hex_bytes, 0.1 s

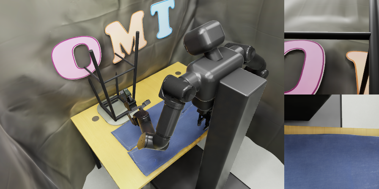R 332 1131 926, -33 91 -24, -60 0 80, 38. L -184 872 1042, -43 -71 56, -43 71 56, 70. Camera 1208, -4 66 75, 100 7 0

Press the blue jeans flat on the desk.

8207C48828008008009958008008008008008005A4
